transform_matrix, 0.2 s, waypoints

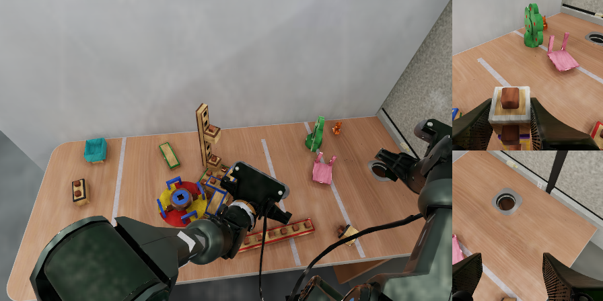R 194 -367 197, 36 -39 -85, -75 -67 -1, 56. L 264 -93 104, 68 -55 -49, -64 -77 -1, 31. Camera -31 33 657, 59 -6 -80, -10 -100 0
right matrix: 0.562 -0.746 0.357 0.194 -0.634 -0.666 -0.393 -0.367 0.531 -0.005 -0.847 0.197; gripper: 0.056
left matrix: 0.371 -0.636 0.676 0.264 -0.316 -0.771 -0.552 -0.093 0.873 -0.009 -0.487 0.104; gripper: 0.031

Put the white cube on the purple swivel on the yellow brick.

right matrix: 0.562 -0.746 0.357 0.195 -0.634 -0.666 -0.394 -0.367 0.532 -0.005 -0.847 0.197; gripper: 0.057
left matrix: 0.400 -0.637 0.659 0.259 -0.337 -0.771 -0.540 -0.089 0.852 -0.006 -0.523 0.087; gripper: 0.000
